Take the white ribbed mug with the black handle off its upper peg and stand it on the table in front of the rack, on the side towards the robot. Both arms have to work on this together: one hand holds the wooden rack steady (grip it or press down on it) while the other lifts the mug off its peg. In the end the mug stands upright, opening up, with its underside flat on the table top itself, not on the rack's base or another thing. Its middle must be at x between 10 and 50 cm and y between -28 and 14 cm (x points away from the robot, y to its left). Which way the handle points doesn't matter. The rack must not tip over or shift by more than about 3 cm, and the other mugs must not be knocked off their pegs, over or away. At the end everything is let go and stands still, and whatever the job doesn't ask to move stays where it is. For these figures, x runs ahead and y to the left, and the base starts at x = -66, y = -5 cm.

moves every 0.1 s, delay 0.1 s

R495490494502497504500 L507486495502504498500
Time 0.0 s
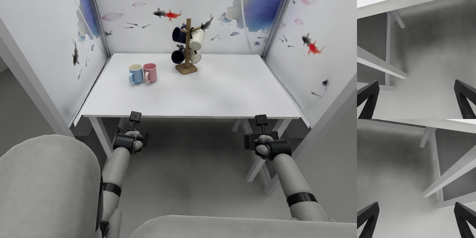C544 R593657378515565574598481497089e579605260 L453659382491568573598520494090e459604265

R491475491505493508500 L513472489504507496500
R487469483506490511500 L519459483506511495500
R491467478505489512500 L522460477505512494500
R488467477505488513500 L522458476506512494500
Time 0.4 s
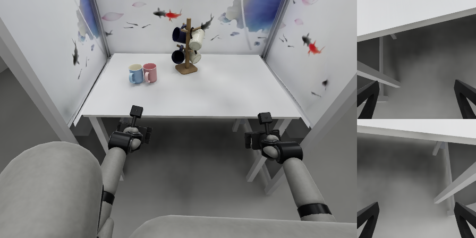C544 R588648374499561579600493507089e582607252 L460645379504562578598514484090e455605258

R487466477506488513500 L522456477506513495500
R486465477506488513500 L524456477506513494500
R485466477506488513500 L523455478506513494500
R485466478506489513500 L524455478506513494500
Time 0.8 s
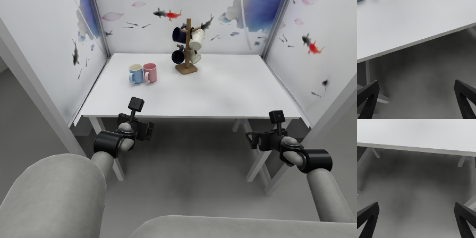C544 R581634365474551582596512524089e586607240 L469626371523553582594507468090e449605248

R485465478506488513500 L526455478506513494500
R484463478506488514500 L526455477506513494500
R486463478506488513500 L526455478506514494500e445462493
R484464477506488513500 L526455478506514495500e398403507
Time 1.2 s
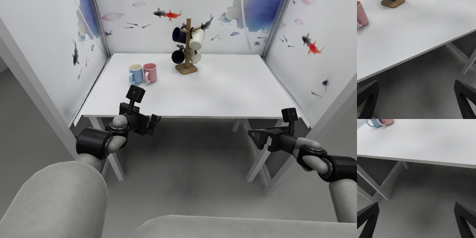C544 R575620356451536579587527541089e587606232 L480606362544541580588501452090e442600243

R485465477506488513500 L523454478506513498500e382316538
R484464477507488514500 L525447476506514496500e418340530
R485459478507489514500e503499489 L527441473505514494500e451384515
R487457479507489513500e506506494 L533441471505516493500e477432503
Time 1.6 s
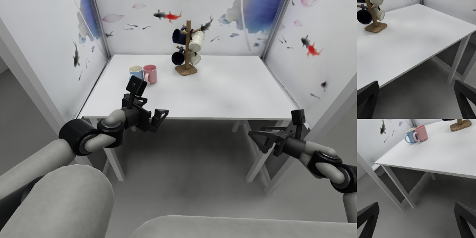C544 R567611347432518571571538558089e587608226 L485592357556530577580503440090e416574245

R488458480506490513500e509514497 L554449465504520491500e494479498
R493477488504494506500e509519500 L549474469500517491500e501507496
R496498495502497501500e506516502 L535489477499511494500
R500504500 L517507488498505498500
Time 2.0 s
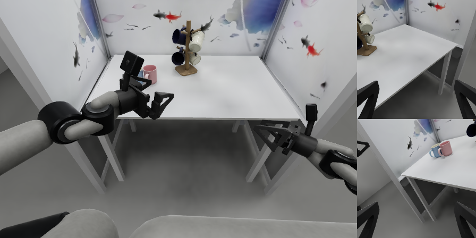C544 R563596340423503564558544568089e587605224 L493570351568519570571503430090e411556245

L506515494497502500500
R501498501 L504506497
R500498501 L504504497
L504504497
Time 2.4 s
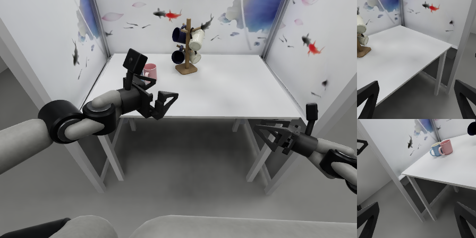C544 R563596340423503563558544569089e588606224 L495571349570519569570501428090e411556245

L504504497
L503504498
L503503498
L502502499
L501502499
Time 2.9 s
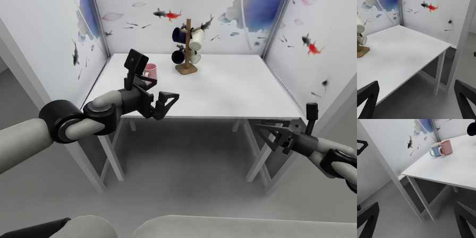C544 R563596340423503564558543569089e588606224 L495571349571520568569501428090e411556245

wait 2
B505500500
B510500500
B515500500
B518500500
B519500500
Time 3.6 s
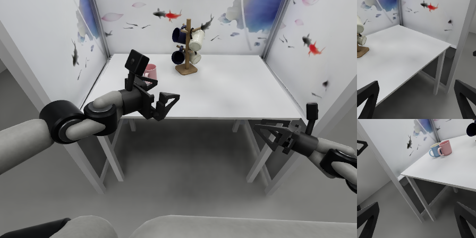C544 R563596341423503564558543569089e588606224 L496571348571520568569501427090e411556245

B519500500
B519500500
B519500500
B519500500
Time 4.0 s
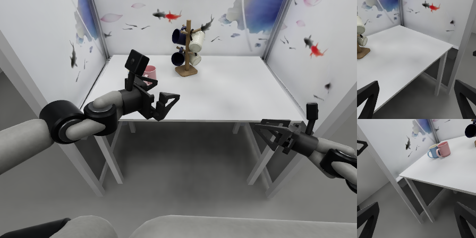C544 R563596341423503564559543569089e588606224 L496571348571520568569501427090e411556245

B519500500
B519500500
B519500500
B519501500
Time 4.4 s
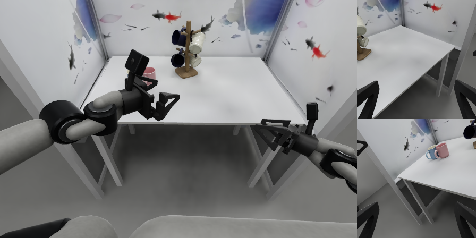C544 R563596341423503564559543569089e588606224 L496571348571520568569501427090e411556245

B519501500
B519500500
B519500500
B519501500
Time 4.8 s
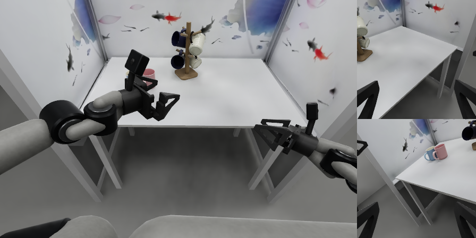C544 R563596341423503564559543569089e588606224 L496571348571520568569501427090e411556245

B519501501
B519501500
B519501500
B519501500
